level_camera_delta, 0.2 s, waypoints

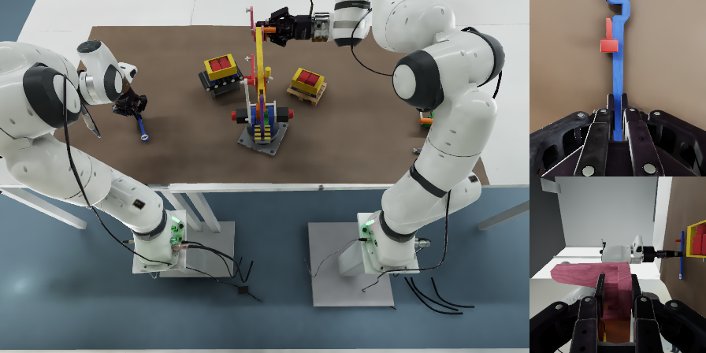R -25 695 863, -100 -2 -2, -2 100 0, 27. L -511 961 710, 2 100 2, 92 -3 39, 9. Camera 982, -2 91 42, 100 2 0

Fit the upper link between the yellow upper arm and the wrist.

R499500500500499501473 L503472501500502501491
